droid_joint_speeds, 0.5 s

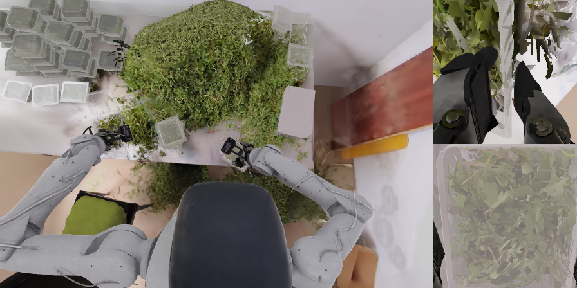R joints -41 -44 19 -111 -38 -1 60, 346 -73 57, 19 39 -90, 89 -46 -1, 94. L joints -42 3 60 -108 64 -30 -35, 372 495 131, 39 13 -91, -88 -25 -41, 10. Camera 181 9 1135, 19 2 -98, 7 -100 -1

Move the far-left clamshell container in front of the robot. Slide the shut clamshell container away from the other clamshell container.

[0.12, 0.16, 0.05, 0.25, 0.00, -1.07, -0.20, 0.25, 0.03, 0.09, -0.27, -0.43, -0.31, -0.01, -0.53, 0.96]
